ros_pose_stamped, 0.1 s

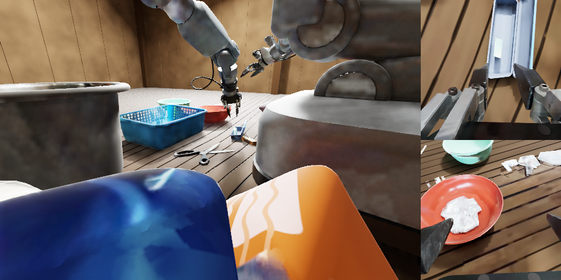R 382 -437 292, 80 -15 -58, -19 -98 -1, 101. L 284 -126 124, 9 -44 -89, -89 -44 13, 29. Camera -153 670 330, 55 -76 -35, -81 -59 0
right_pose: {position: {x: 0.3824, y: -0.4374, z: 0.2925}, orientation: {x: 0.885, y: -0.085, z: 0.455, w: 0.039}}
right_gripper: {position: 0.1014}
left_pose: {position: {x: 0.2840, y: -0.1260, z: 0.1240}, orientation: {x: 0.835, y: -0.499, z: 0.158, w: 0.171}}
left_gripper: {position: 0.0287}

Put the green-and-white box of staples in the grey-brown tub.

right_pose: {position: {x: 0.3825, y: -0.4376, z: 0.2926}, orientation: {x: 0.885, y: -0.087, z: 0.456, w: 0.039}}
left_pose: {position: {x: 0.2873, y: -0.1276, z: 0.1178}, orientation: {x: 0.826, y: -0.514, z: 0.156, w: 0.169}}
left_gripper: {position: 0.0281}
